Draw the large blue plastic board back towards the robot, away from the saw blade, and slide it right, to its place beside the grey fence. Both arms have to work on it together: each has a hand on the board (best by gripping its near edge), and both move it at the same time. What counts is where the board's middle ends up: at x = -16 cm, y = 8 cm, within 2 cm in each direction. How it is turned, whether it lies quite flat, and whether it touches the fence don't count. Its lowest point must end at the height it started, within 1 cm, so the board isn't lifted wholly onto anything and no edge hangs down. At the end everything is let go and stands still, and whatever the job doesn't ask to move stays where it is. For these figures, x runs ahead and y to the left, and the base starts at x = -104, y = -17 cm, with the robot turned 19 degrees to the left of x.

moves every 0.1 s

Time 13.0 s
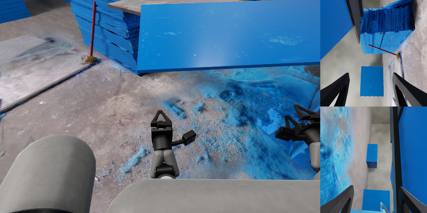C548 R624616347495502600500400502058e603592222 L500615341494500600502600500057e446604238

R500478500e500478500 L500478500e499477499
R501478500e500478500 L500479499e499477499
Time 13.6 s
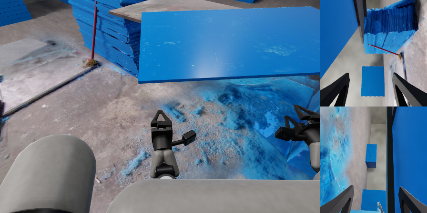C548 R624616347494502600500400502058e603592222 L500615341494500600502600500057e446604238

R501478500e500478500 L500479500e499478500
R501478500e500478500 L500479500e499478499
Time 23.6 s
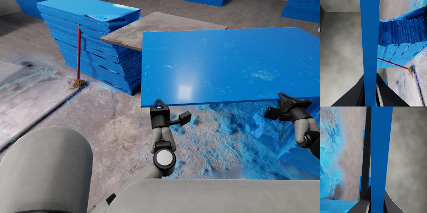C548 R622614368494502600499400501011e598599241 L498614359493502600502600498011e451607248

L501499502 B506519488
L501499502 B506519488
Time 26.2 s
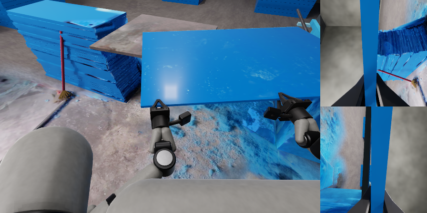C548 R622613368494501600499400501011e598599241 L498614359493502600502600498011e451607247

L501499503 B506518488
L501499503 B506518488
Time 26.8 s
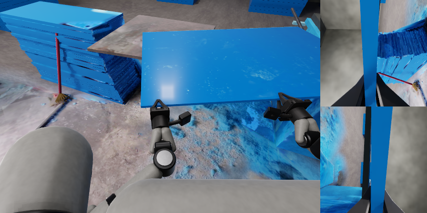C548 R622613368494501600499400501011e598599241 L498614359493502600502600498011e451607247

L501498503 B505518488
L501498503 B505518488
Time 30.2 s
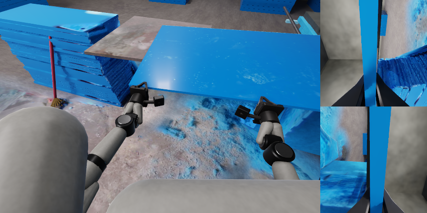C548 R604616365523502597499400503011e576611233 L483618391522500598502600500011e446600266

R498499502 L498500494
R498499502 L499501496
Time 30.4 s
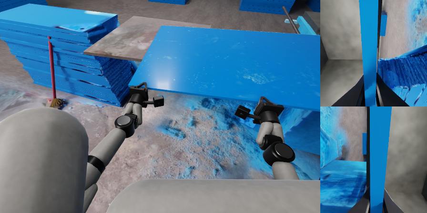C548 R604616364523502597499400502011e576611233 L483617391522500598501600499011e445600265

R499499502
R500499503
R498496503 L498497502
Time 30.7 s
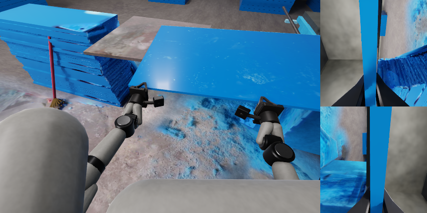C548 R604616364523502597499400502011e576611233 L483617391522500598501600499011e445600265

R497492503499502500490 L497493506499502500490
R495491504500503500490 L497492511500503500490
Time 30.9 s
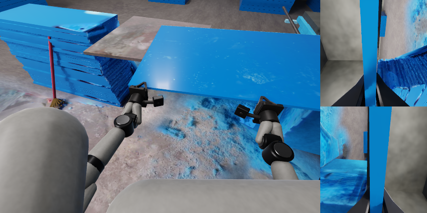C548 R604615365525503597499400504011e575611233 L482617391523501597502600499011e445599265

R494491504500503500490 L496492516500504500490e505497511
R496493502501503500490 L499494518500504500490e510499513
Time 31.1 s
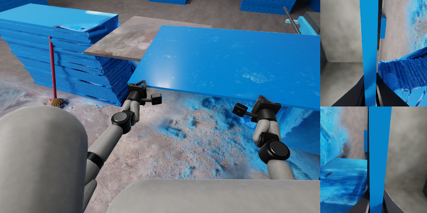C548 R603615365527504596500400504011e574611233 L482617394526501597501600499011e445599267

R498494501501503500490 L503494518500503500490
R501494500501504499490 L507495518500503500490
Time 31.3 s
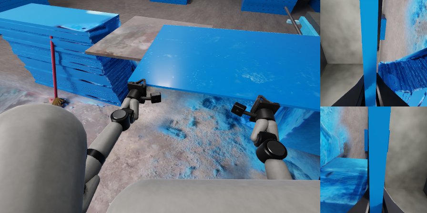C548 R602615366528504596500400504012e573612234 L482617396527501596501600499011e447599269

R504494499501504499490 L510494518500504500490
R507493498502504499490 L514494516500504500490
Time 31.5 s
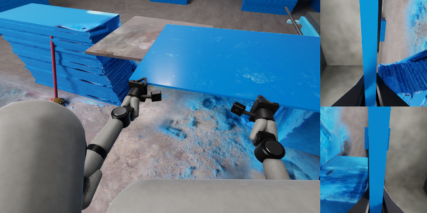C548 R603615365531504595500400505012e572612234 L483617399530501595501600498011e449597273

R510493496502504499490 L516493514500504500490e516498514
R514493495502504499490 L520493512501504499490e518500512
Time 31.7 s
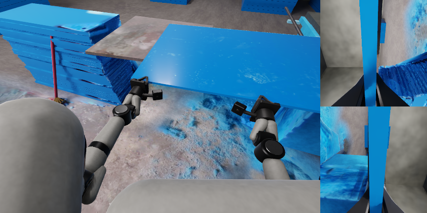C548 R604615365533504594500400505012e572612234 L485617401532501595501600499011e451597275

R518493493502504499490 L525494510501504499490
R521494492501504499490 L527494507500504499490
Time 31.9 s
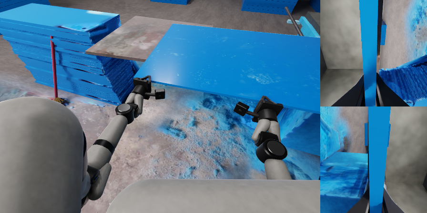C548 R607615364535504594500400505012e572612234 L489617403533501594501600499011e454598276

R522494491501503499490 L527494505500503500490
R516494494 L520494504
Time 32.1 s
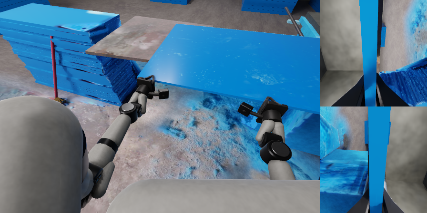C548 R610615363536504593500400505012e572612233 L492617403534501594501600499011e455597277

R513494494 L517494503
R511494495502501499490 L515494503500502500490e512503501
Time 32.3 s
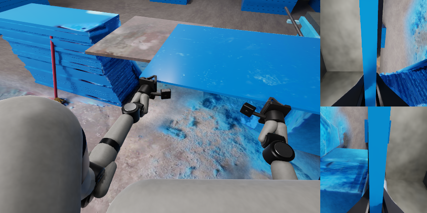C548 R613615362537504593500400505012e573612233 L495617403535501594501600499011e457598277

R513494495 L516494502e514504501
R509494496 L512494502
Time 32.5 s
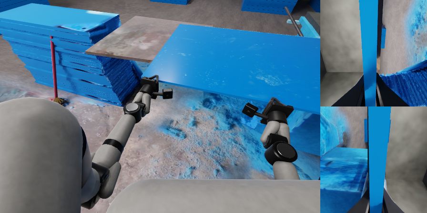C548 R614615361537504593500400504012e573612233 L497617403536501593501600499011e459599277

R508495496 L510495501
R508495496 L511494501
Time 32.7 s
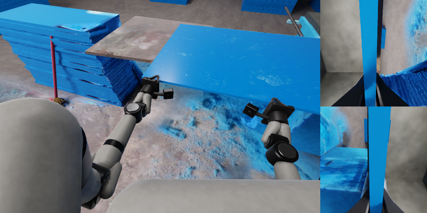C548 R615615361537504593500400504012e573611233 L497617403536501593501600499011e459599277

R511495495 L513494501
R509495496 L511494502
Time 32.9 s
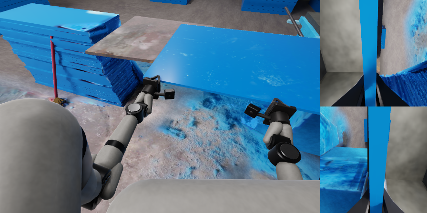C548 R616615361537504593500400504011e574611232 L499617402536501593501600499011e460599277

R508494496 L510495502
R508495496501501499490 L510495501e510503500
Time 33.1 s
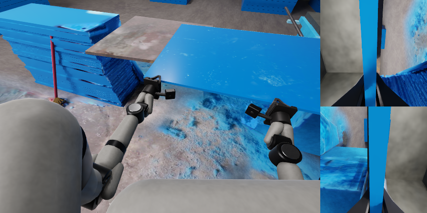C548 R617615360537504593500400504011e574611232 L500617402536501593501600499011e461600276

R508495496 L510495501e510503499
R505495498 L508495501
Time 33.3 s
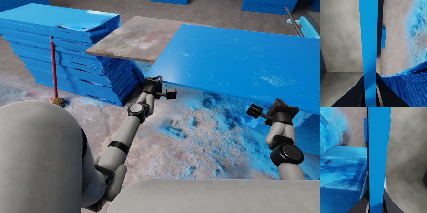C548 R618615360538504593500400504011e574611232 L501617402536501593501600499011e462601276

R503495498 L505495502
R503495498 L505495502
R503495498 L505495502
R503495498 L505495502
R503495498 L505495502
R503495498 L505495502
R503495498 L505495502
R503495498 L505495502
R503495498 L505495502
R503495498 L505495502
R503495498 L505495502
R503500498501501499525 L505500502500501500526
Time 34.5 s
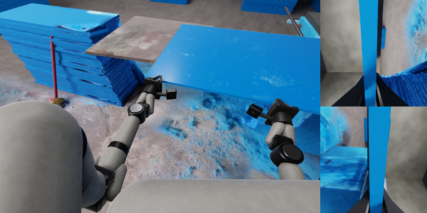C548 R618615360538504593500400504011e574611232 L501617402536501593501600499011e462601276

R503505498501501499525 L505505502500501499526
R502504497501501500538 L504503500500501499538
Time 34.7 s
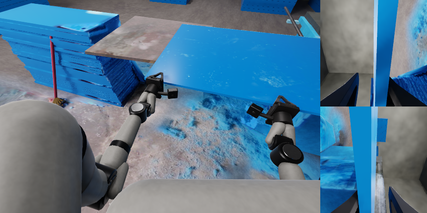C548 R618613360538500593498400501037e574611232 L503615403537498593503600501038e463600277

R501509495498501501522 L498508497498500501521
R496511481498501501529 L492511483497500502528
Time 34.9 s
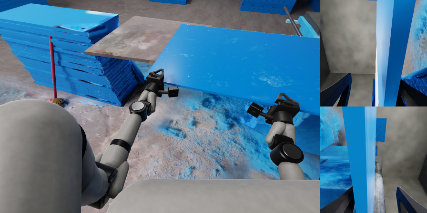C548 R617611360538499593498400500056e574611231 L503612402537496593503600503056e463601276

R492511469498501501520 L487514471497500502520
R496517474496501502511 L490519476496500501510e494513473
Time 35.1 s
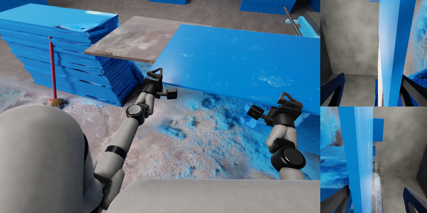C548 R615610356537497593497400498070e573611228 L502611398538494592503600505070e461603272

R498518476495501502520 L491522479494499501519e498511476
R497512477497501501519 L490516479495499501519
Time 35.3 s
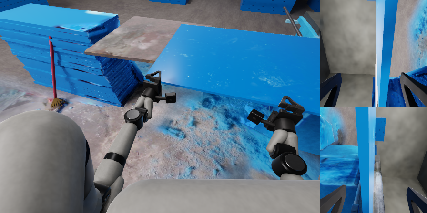C548 R614611351538498593497400499083e571611224 L500612393538496592504600503083e460605267

R495510477497501501511 L491513479497499501511
R496517479496501502500 L489520482495499502500
